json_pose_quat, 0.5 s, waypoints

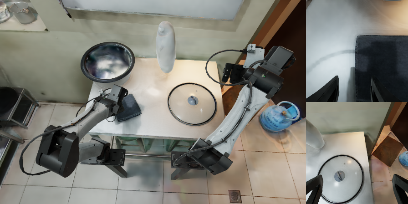R 272 -341 362, 75 -7 -65, -9 -100 0, 98. L 235 201 69, 42 23 -88, 48 -88 0, 46. Camera -169 -19 877, 49 1 -87, 4 -100 2
{"right": {"position": [0.272, -0.341, 0.362], "rotation": [0.018, 0.909, -0.043, 0.415], "gripper": 0.098}, "left": {"position": [0.235, 0.201, 0.069], "rotation": [0.063, -0.938, -0.241, -0.241], "gripper": 0.046}}

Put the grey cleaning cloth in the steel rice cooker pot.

{"right": {"position": [0.272, -0.340, 0.362]}, "left": {"position": [0.231, 0.202, 0.067], "rotation": [0.068, -0.939, -0.241, -0.235], "gripper": 0.044}}
